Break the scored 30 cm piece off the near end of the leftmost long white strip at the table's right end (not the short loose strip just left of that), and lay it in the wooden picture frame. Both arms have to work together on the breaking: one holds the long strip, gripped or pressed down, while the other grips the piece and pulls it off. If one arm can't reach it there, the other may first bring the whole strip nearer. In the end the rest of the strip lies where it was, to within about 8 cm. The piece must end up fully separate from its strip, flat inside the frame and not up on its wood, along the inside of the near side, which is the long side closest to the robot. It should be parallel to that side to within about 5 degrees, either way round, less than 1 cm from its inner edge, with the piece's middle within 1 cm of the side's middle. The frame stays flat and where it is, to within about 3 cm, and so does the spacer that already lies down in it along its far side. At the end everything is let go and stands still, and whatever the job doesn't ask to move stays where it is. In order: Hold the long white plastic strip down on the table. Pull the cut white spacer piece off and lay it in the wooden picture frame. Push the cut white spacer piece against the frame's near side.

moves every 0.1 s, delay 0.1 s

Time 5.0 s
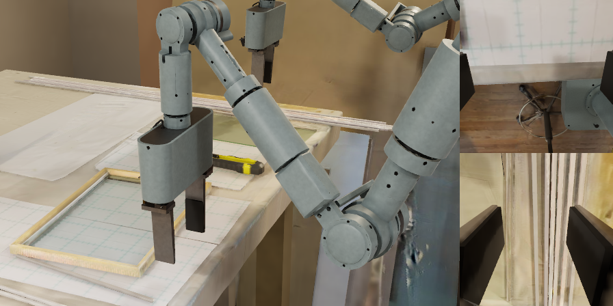C523 R514626656495600499538503592044e594591645 L484629475501600500538500592088e541609446

R481529509e491489500
R487525507500500498500e493491500
R491519505e493492500
R495511502e496495499
R498504500e498497500
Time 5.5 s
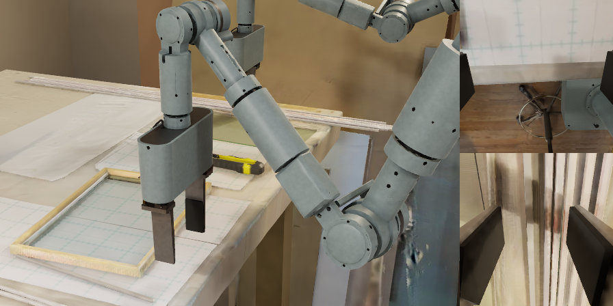C523 R506640660499600500538501592044e590586645 L484629475501600500538500592088e541609446

hold
hold
hold
hold
R500500499500500499460
R500500499500499499460
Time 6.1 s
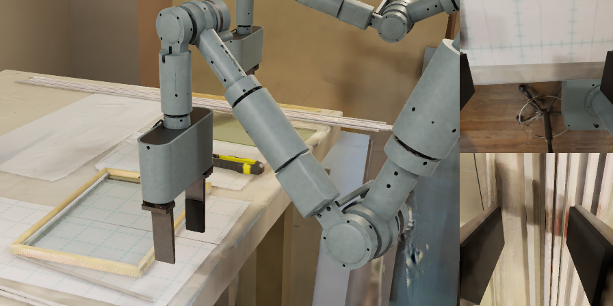C523 R506640660499600500538501593035e590586645 L484629475501600500538500592088e541609446

R499500498500499500474
R499501498500500500495
R499501498
R499501497
R500501498
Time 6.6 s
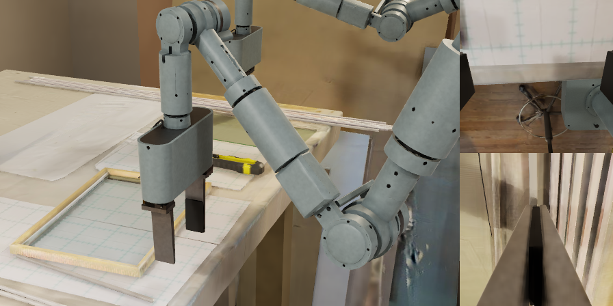C523 R505640659499600500537501593000e589585644 L484629475501600500538500592088e541609446

R500502499
R500502499
R500502500e498500493
Re498500493
R500501498
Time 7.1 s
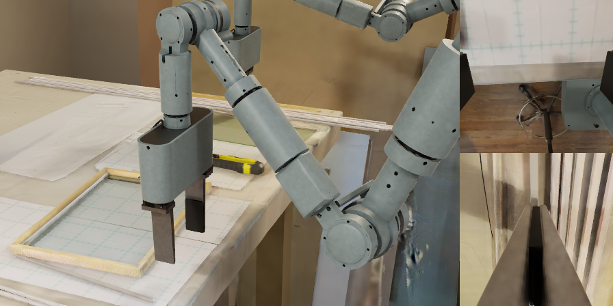C523 R504640659498600501537500593000e589585643 L484629475501600500538500592088e541609446

R500502499
R500502499
hold
R500502500
R500503500
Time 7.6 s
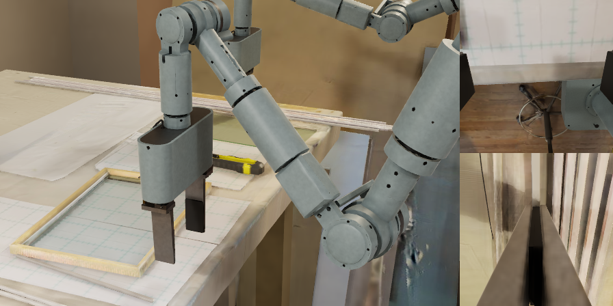C523 R504641659498600500537500593000e589585643 L484629475501600500538500592088e541609446

R500502499
hold
R500502500
R500503500
R500502499
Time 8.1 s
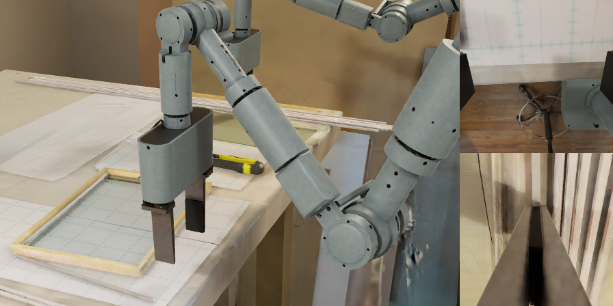C523 R504642659498600500538500593000e589586642 L484629475501600500538500592088e541609446

R500500500
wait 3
R499501498
R499502496
R499501496
R499501496
R499501496
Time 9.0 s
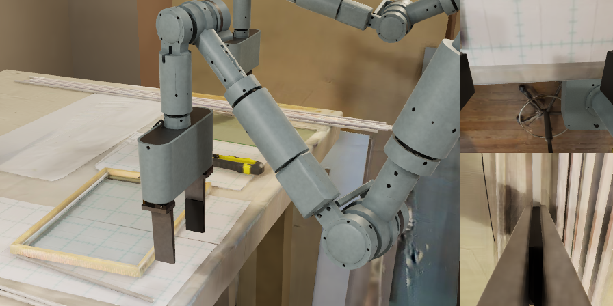C523 R504642658498600501537500593000e588585642 L484629475501600500538500592088e541609446

R499501497
R499501497
R500501498
R500497498
R500493499
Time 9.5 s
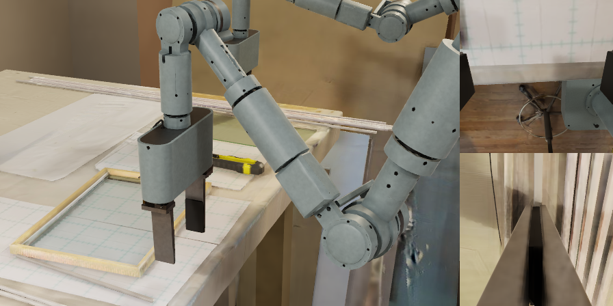C523 R503642657498600500537500593000e588585641 L484629475501600500538500592088e541609446

R500495499
Re499500495
Re499500494
hold
hold
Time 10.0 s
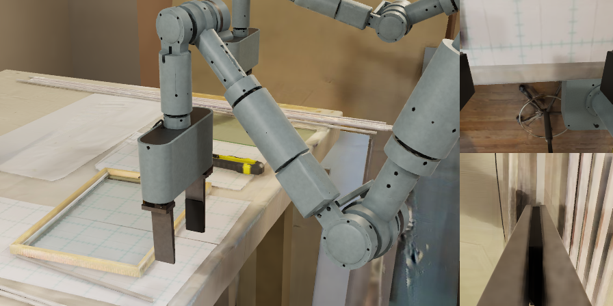C523 R504641657499600500537500593000e588585640 L484629475501600500538500592088e541609446

hold
R500501501500500500514
R501501502500501500511
R502501503
R501501502
R500502501
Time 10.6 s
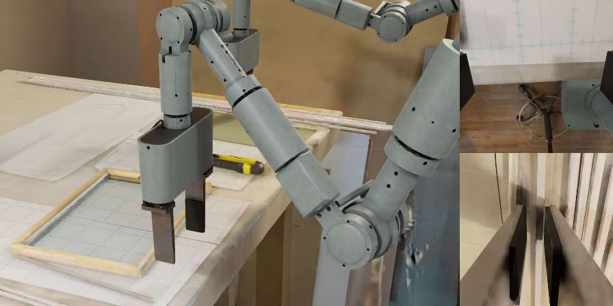C523 R504641657499600500537500593012e588585640 L484629475501600500538500592088e541609446

R500502501
R500502500
R500503500
R500503501
R500502500
R500502500
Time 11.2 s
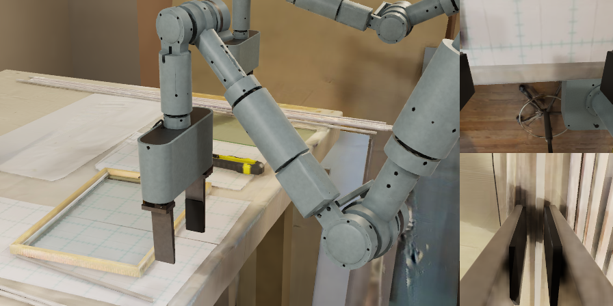C523 R504642657498600500537500593012e588586640 L484629475501600500538500592088e541609446

R500503500
R500503500e499501494
R500502500e499501493
hold
hold
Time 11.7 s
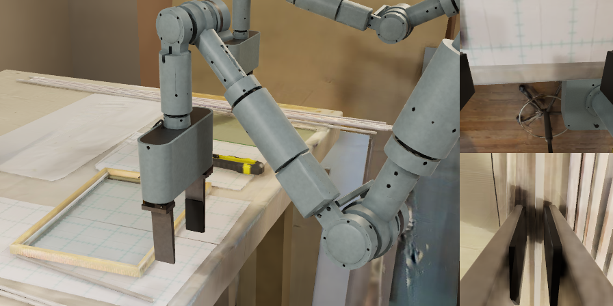C523 R503643657498600500538501593011e588585639 L484629475501600500538500592088e541609446

hold
hold
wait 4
R501498500
R501494501
R500496501
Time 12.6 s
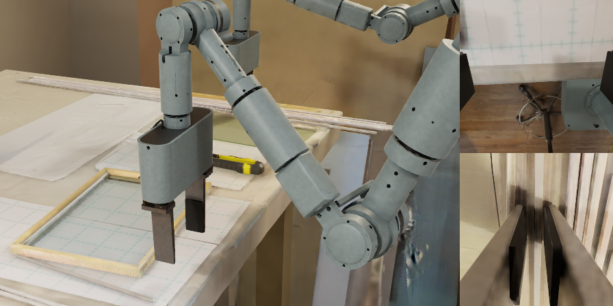C523 R504643657498600500538501593011e588586638 L484629475501600500538500592088e541609446

R500498502
R501499502
R501499502
hold
hold
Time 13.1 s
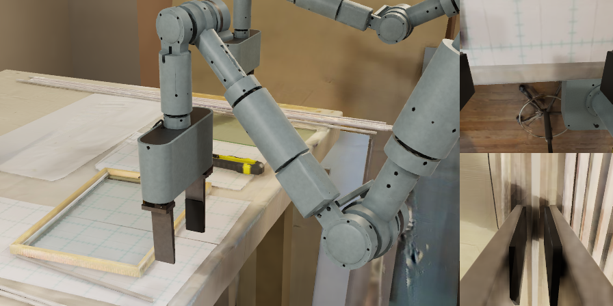C523 R504642657499600500538501593011e588586639 L484629475501600500538500592088e541609446

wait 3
R500501500
R500502500
R500502500
R500503500
R500503501
hold
R500501500
R500502500
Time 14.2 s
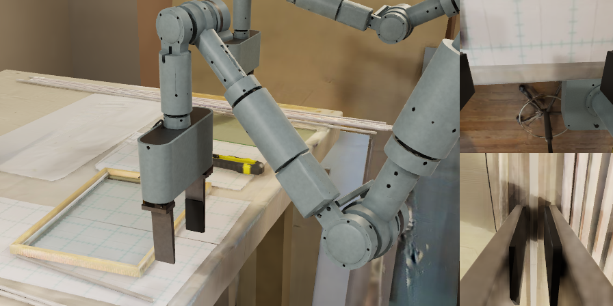C523 R504643658498600500538501593011e588586639 L484629475501600500538500592088e541609446

R500503500
R500503500
hold
hold
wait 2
R500500500500500500488
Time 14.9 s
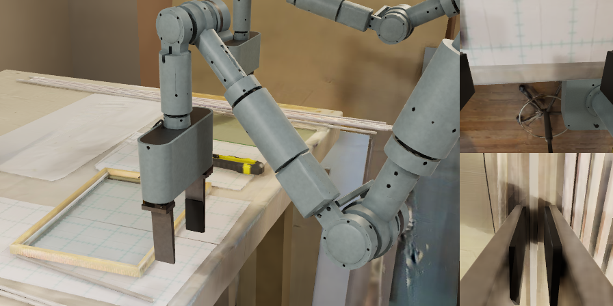C523 R504643658498600500538501593011e588586639 L484629475501600500538500592088e541609446

R500500500500500500488
hold
hold
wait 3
R501495500
R501490500
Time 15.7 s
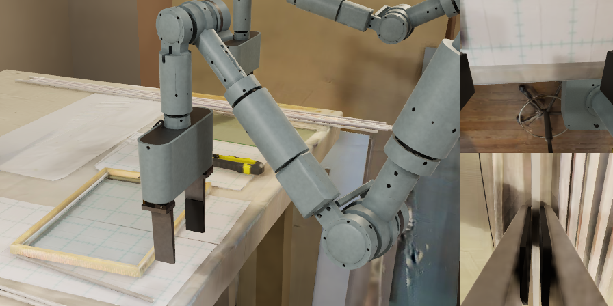C523 R504643658498600500538500593005e588585639 L484629475501600500538500592088e541609446

R497478495
R494466489
R495478493
R498495499
hold
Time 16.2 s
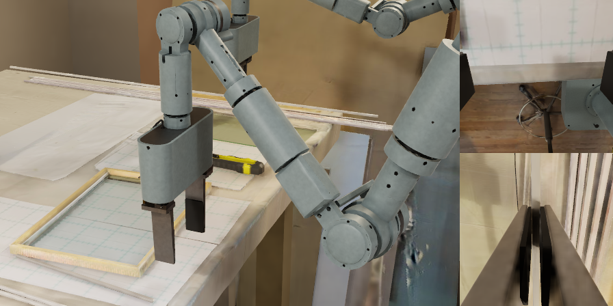C523 R503633655498600500538501593005e585582637 L484629475501600500538500592088e541609446

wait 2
R499497494500502500496e498499497
R496491479500506500496e495497488
R493485462500511500496e492494477
R491479449500515500496e489492468
R492475442500516500496e489490464
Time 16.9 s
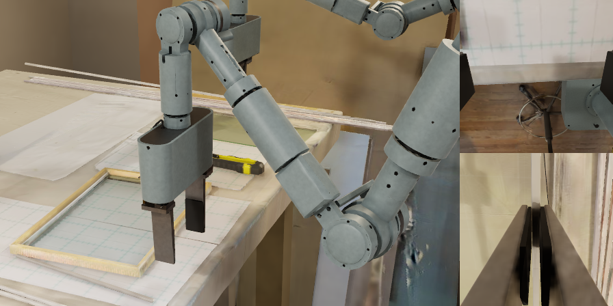C523 R502630644500600500550500586005e584582631 L484629475501600500538500592088e541609446

R494473440500516500496e491490463
R497475445500515501496e493490466
R499479457500512501496e496493473
R500487474500507500496e497494483
R500495489e499498493
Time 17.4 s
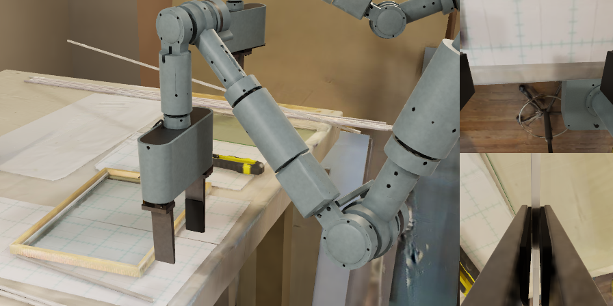C523 R501618617499600501572500569005e580577615 L484629475501600500538500592088e541609446

R500499498
hold
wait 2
L502500507e500500503
L507500525501503499500e499499510
L515499547502506498500e498497520
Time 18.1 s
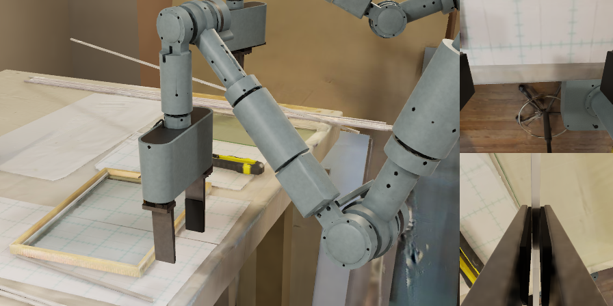C523 R501617615499600501573500569005e580577613 L484629477501600500538500592088e541609448

L524495567503508497500e497495530
L535492581503510497500e497492538
L545488588502511497500e498490543
L554483590502512498500e499486547
L562480586501513500500e501484549
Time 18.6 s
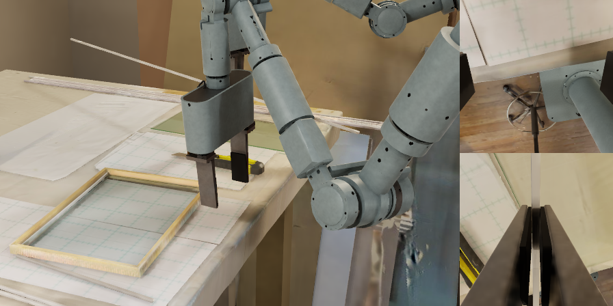C523 R501617615499600501573500569005e580577613 L502625518507600503552493585088e539605466

L568478577500513501500e503481549
L569477566499512501500e505479547
L565478554499511503500e506479544
L559481542499509504500e508480538
L549485530499507504500e507482531
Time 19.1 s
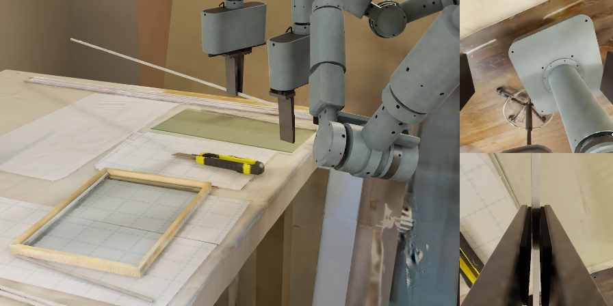C523 R501617615499600501573500569005e580577613 L537614554505600501569496572088e541595490

L536489520499505503500e506486523
L521493511499503502500e504491514
L508497504e501496505
hold
hold
